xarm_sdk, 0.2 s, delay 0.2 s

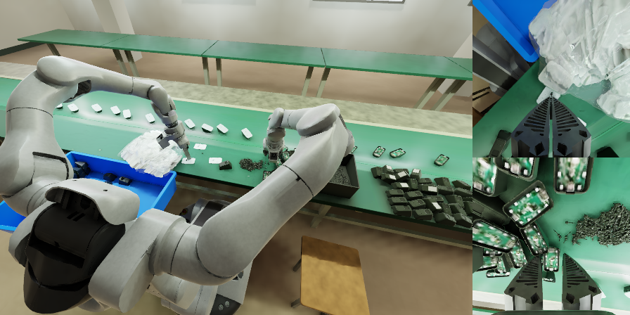R 682 -246 31, 47 1 -88, -17 98 -8, 55. L 525 190 21, 12 -10 -99, 64 77 0, 1. Camera -82 -273 751, 67 21 -71, 30 -95 1
right.set_servo_cartesian([681.6, -246.0, 31.5, -174.9, 27.8, -168.0])
right.set_gripper_position(389)
left.set_servo_cartesian([525.2, 189.9, 21.5, 180.0, 8.8, 140.1])
left.set_gripper_position(9)

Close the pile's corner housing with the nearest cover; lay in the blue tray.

right.set_servo_cartesian([683.7, -247.2, 33.1, -174.4, 27.9, -167.8])
right.set_gripper_position(327)
left.set_servo_cartesian([526.2, 189.9, 18.7, 179.7, 8.8, 140.0])
left.set_gripper_position(0)
